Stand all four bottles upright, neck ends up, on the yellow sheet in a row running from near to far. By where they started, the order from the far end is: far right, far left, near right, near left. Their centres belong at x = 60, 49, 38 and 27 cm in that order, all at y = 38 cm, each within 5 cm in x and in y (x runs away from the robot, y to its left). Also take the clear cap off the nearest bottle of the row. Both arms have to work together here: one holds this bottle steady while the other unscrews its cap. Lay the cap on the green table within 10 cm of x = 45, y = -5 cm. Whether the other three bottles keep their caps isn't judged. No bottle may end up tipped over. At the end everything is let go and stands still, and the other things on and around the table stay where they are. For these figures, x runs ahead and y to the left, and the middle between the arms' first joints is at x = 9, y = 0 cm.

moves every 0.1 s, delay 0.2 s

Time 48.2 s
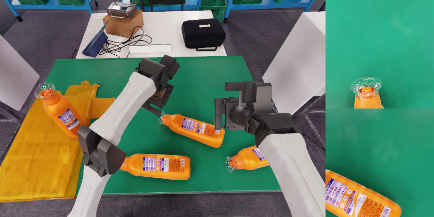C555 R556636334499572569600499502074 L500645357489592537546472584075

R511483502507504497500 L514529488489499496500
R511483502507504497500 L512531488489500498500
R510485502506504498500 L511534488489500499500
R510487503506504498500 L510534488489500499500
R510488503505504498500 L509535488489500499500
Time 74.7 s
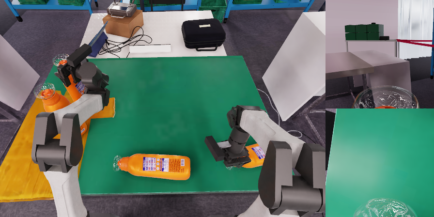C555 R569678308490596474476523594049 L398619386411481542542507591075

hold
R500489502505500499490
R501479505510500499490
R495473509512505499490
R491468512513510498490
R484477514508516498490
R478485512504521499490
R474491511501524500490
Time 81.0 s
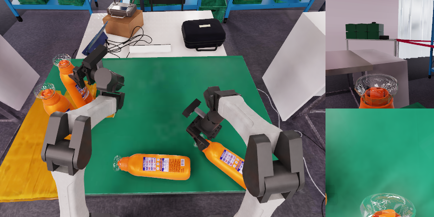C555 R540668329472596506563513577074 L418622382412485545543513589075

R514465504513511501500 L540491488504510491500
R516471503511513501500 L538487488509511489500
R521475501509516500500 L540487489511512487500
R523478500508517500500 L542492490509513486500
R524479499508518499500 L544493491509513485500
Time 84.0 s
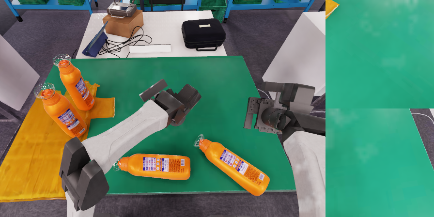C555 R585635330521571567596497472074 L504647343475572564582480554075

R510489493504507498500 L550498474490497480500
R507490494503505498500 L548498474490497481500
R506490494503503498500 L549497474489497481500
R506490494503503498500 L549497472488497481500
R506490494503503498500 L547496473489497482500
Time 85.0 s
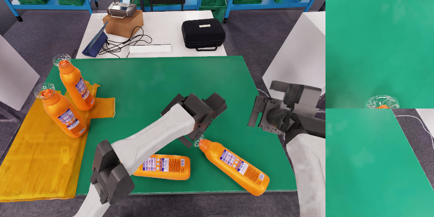C555 R587635330525570567594498466074 L531652326498592540570473566075

R505490494503502498500 L524498486495499490500
R505490494503502498500 L522499489496499491500
R505490495503502498500 L519502488496500493500
R505490495503502498500 L515505488495500495500
R505490495503502498500 L514507488495500496500
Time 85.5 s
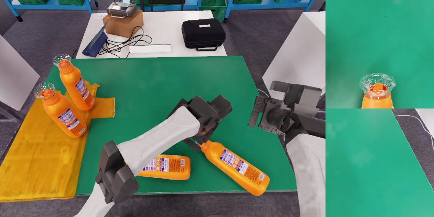C555 R587635330525570566594498466074 L538653323506594535566470569075

R505490495503502498500 L513508488495500497500
R505490495503502498500 L513508488495501497500
R503491495503502498500 L512507489496501497500
R502494497 L511504490497501497500
R502498498 L508502491
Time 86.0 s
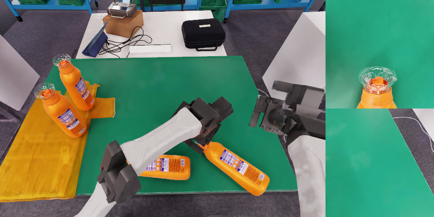C555 R588633329527569568594498465074 L540655322508595531565471570075

L507502491
L507501492
L506501492
L506501492
L506501492
L506501492
L506500492
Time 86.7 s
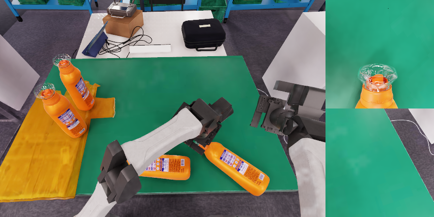C555 R588632328528568568593498464074 L540656322509595530565471571075

L506500492
L506500492
L506500492
L506499492
L507499493
L507499493
L507499493
L507499493
L507499493
L507499493
L506499494
L504499496
L502498499
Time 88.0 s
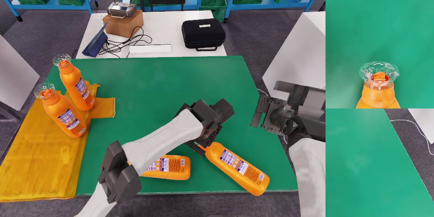C555 R588632328528568568593498464074 L542656320509595529565472571075

L501498501
L501498501
L501498501
L499510507499500504500
L497523513498501508500
L497532517498502509500
L496530518500502507500
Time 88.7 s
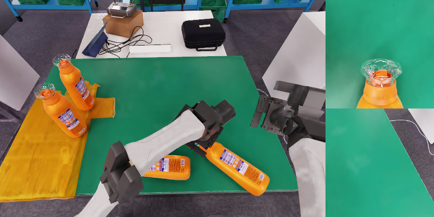C555 R588632328528568568593498464074 L542660320506596526566476571075

L495519518501502504500
L494510519503501502500
L495509517503502501500
L496508515503502501500
L492510512502501502500
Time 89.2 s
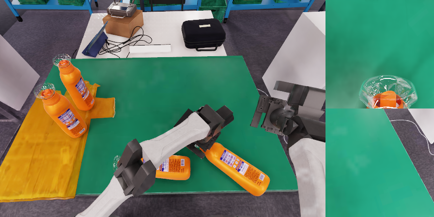C555 R588632328528568568593498464074 L543671323502597524568481571075

L491513511501501503500
L489514510501501504500
L490513510501501503500
L490512509501501503500
L490509507501500504500
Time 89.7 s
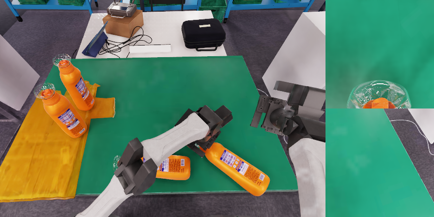C555 R588632328528568568593498464074 L544675325503597525568480570075

L492505506501500503500
L493504506501500503500
L493503507501500503500
L493503507501500503500
L494500507
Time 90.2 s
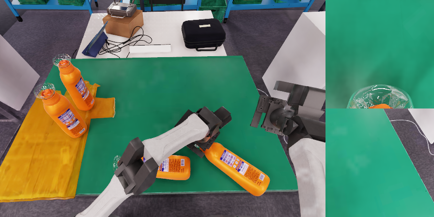C555 R588632328528568568593498464074 L543677325501597524568482571075

L495496508
L496494509
L496494509
L496494509
L496494509503500500500
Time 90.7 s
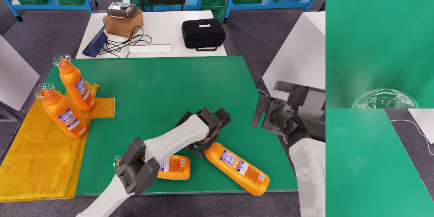C555 R588632328528568568593498464074 L543678325500597523569483571075

L496493509503500500500
L496494509
L496494508
L496494509
L496494509
L495494508
L496494508
L495494508
L495494508
L495494508
L495494508
L495494508
L495494508
L495494508
L495494508
L495494508
L496496506502500501460
L498497502501500500460
L500499499500501500460
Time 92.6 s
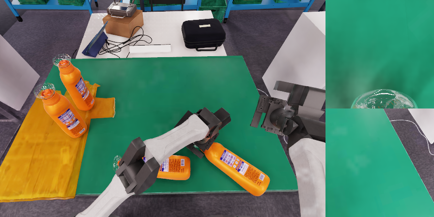C555 R589632328528568568593498464074 L543678325500597523568483571060

L501500496499501499460
L502500496499501499460
L501500497499500500460
L500500497
L500500498
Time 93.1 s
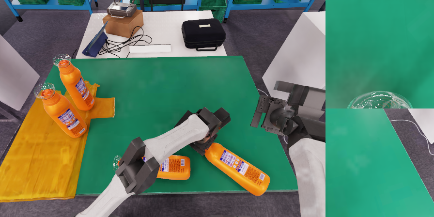C555 R589632328528568568593498464074 L543678325500597524568483571052

L499500498
L499500498
L499500498
L500500498
L500500497
L500500498
L499500498
L499500498
L499500498
L499500498
L500500498
L500500497
L500500498
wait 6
L502485501502500497490
L503470502504500494490
L496454507508499494490
L489438511511498494490
L475429521517497496490
L460430530521495500490
L453443534521494503490
L453455533520495506490
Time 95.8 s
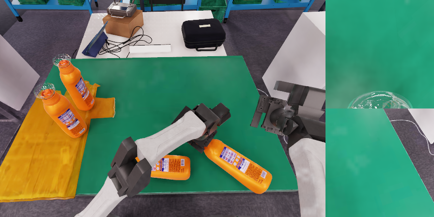C555 R589632328528568568593498464074 L536662329501594535566473570052

L456464528518496507490
L470472518514498505490
L470468517514498504490
L466465518515497504490
L459460521516497505490
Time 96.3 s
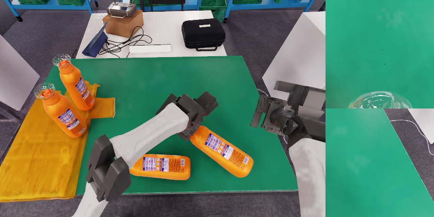C555 R589632328528568568593498464074 L522656337491587549565468569052

L467463519514497503490
L466463518515497504490
L464465515515497505490
L457464515516497507490
L465467513513497505490
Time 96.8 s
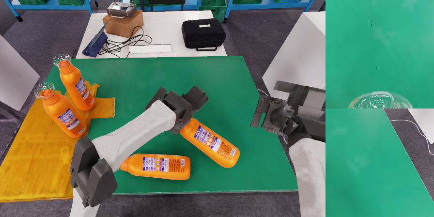C555 R589632328528568568593498464074 L510648342484579560565463566052

L463466513513497505490
L461466512514497506490
L455465511515497508490
L463468509513497506490
L462468507512497507490
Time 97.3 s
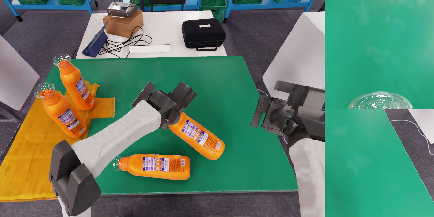C555 R589632328528568568593498464074 L498641347477569569566459563052

L459469506513497508490
L452468506513496510490
L461470504511497508490
L460469503511496509490
L458470501511496510490
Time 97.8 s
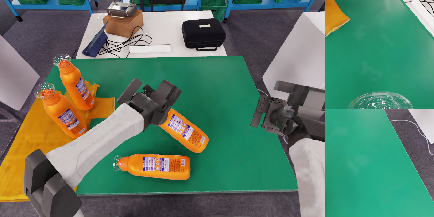C555 R589632328528568568593498464074 L486635350469559575567458561052

L451470500511496512490
L459473499509496510490
L458473496508496511490
L457474494509496512490
L450474493509495514490
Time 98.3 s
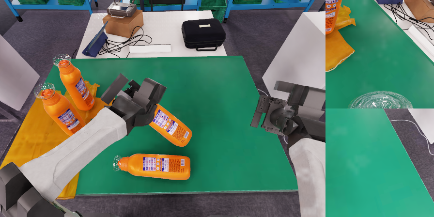C555 R589632328528568568593498464074 L472628351461547579570459558052

L459476493507495512490
L458477491506495513490
L456478489506495513490
L449477486506493515490
L459479487504494513490
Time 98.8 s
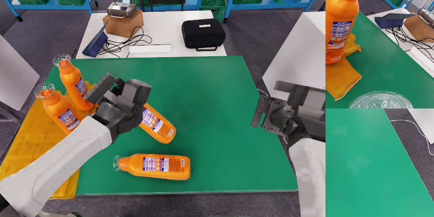C555 R589632328528568568593498464074 L458623350453535581573464558051

L460480485503494513490
L457482483503494514490
L450481480503492516490
L460483482502493513490
L461484479501493514490
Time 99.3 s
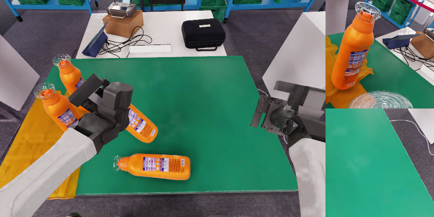C555 R589632328528568568593498464074 L444618346444523579574471561051

L459486477501492514490
L452486473500490516490
L462487477499492513490
L463489475498491513490
L462490473498491513490
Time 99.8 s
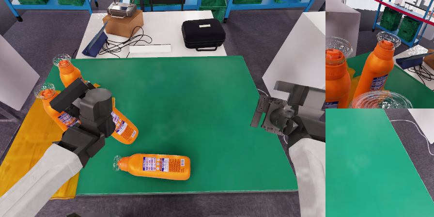C555 R589632328528568568593498464074 L432615341436514576573480565051

L455490469498489515490
L465490474498491512490
L465492473496491513490
L463494472496490514490
L457494467496488515490
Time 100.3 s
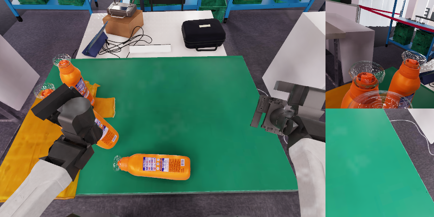C555 R589632328528568568593498464074 L420612335429504570569489571051

L468496473495491512490
L468497477496491512490
L467498481498491512490
L465499481498491513490
L473500484496494511490
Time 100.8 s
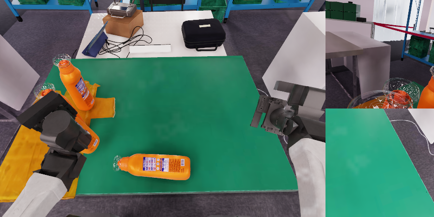C555 R589632328528568568593498464074 L406610327420493559560496580051

L483505489496497509490
L490509493498499506490
L494511495499500505490
L495511496498500504490
L495511497498499503490
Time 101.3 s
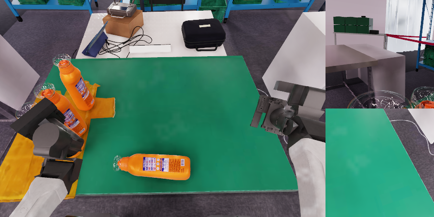C555 R589632328528568568593498464074 L399613324417486555555502584051

L495509497499499503490
L495509497
L495510496
L496507496
L497504497
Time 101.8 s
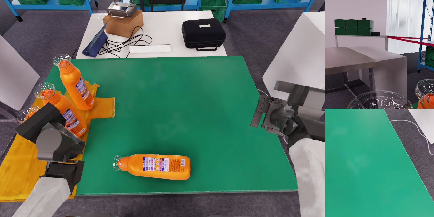C555 R589632328528568568593498464074 L397616324417485554554504584051

L498501497
L498501497
L498501496
L498501496
L498501496
L498500496
L498500496
L498500497
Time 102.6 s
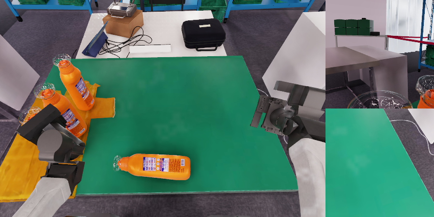C555 R589632328528568568593498464074 L397617324417485554554504584051

L499499497
L499499497
L499499497
L499499497
L499499497
L499499497
L499499497
L499499497
L499498497
L499498498
L500498498
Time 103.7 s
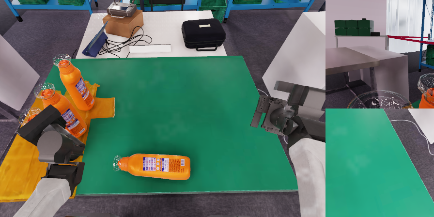C555 R589632328528568568593498464074 L397618324417484554554505584051

L500498499
L500498499
L500498499
L500498499
L500498499
L500501499
L500504499499500501490
L500507499
L500509500497500501490
L500511501496500500490
L500512501495500500490
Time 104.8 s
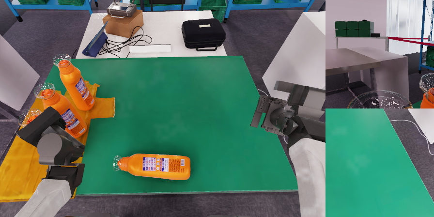C555 R589632328528568568593498464074 L397618323418483554554504584051

L500514501494500500490
L500517501493499500490
L500518500493499500490
L499521500492499500490
L499524500491499500490
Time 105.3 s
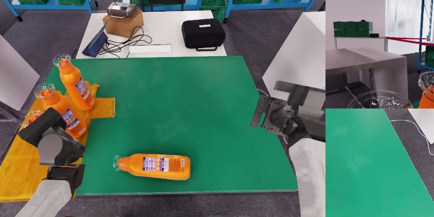C555 R589632328528568568593498464074 L397619324418483555555505583051

L500500500500500500490
hold
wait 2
L500501500499500500524
L500501500499500500524
L500501500500500500523
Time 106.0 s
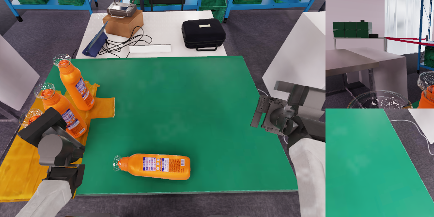C555 R589632328528568568593498464074 L397619324418483555555505583052

hold
hold
L500502500
L500502500
L500502500
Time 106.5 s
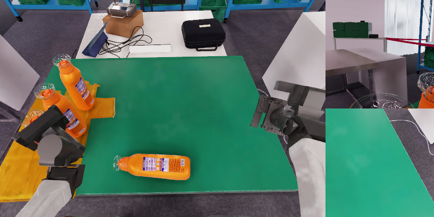C555 R589632328528568568593498464074 L397618324419483555555505583075

L500502500
L500502500
L500502500
L500502500
L500502500
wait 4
L507500497499498500500
L513499494499497499500
L518500489498495498500
L519501484497493497500
L525500477496492496500
L529501472494492494500
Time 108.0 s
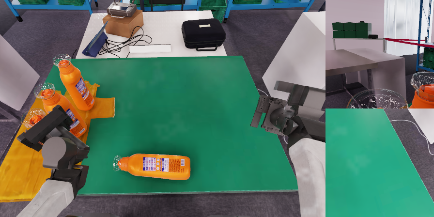C555 R589632328528568568593498464074 L403617322418483555555503583075

L522504475492493495500
L521512484490497495500
L525518494491502495500
L525521504495506493500
L520521511501506490500
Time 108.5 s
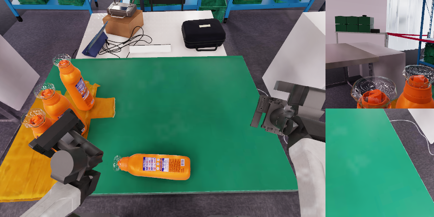C555 R589632328528568568593498464074 L415618317418490556556507583075

L518516517510507484500
L521509522516508479500
L524505526517510474500
L526505528516510471500
L527505528515508467500
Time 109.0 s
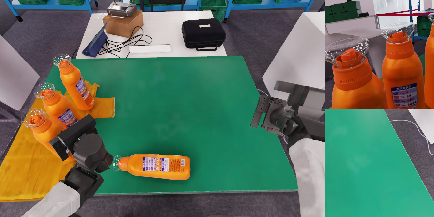C555 R589632328528568568593498464074 L420634320424506565564519574075

L527507526512505465500
L526506522509501465500
L527505519507499464500
L528503515505496465500
L528502512504494466500
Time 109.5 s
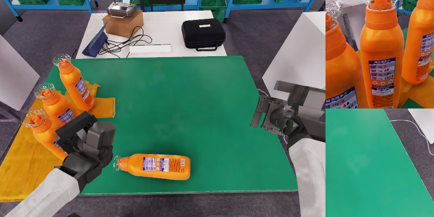C555 R589632328528568568593498464074 L426641323431530566570505571075

L530502509502492468500
L530502507501491469500
L532501505500489470500
L533501502498488471500
L535500501497487472500
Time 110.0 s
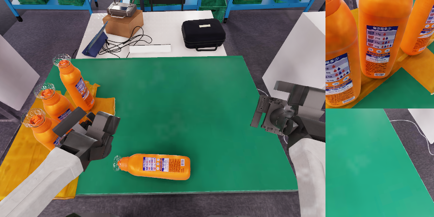C555 R589632328528568568593498464074 L434646321440560553561492579075

L537500500496486473500
L538500499495486474500
L539500498494485475500
L540499496493485477500
L542499495492485477500
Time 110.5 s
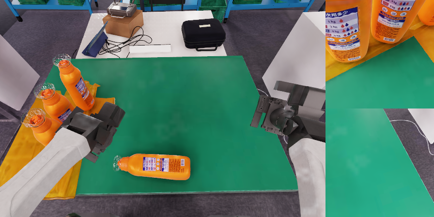C555 R589632328528568568593498464074 L442649317450579534546491588075

L543499494491484478500
L544498492491484479500
L542499492491485480500
L538498494492486482500
L532497496493488485500
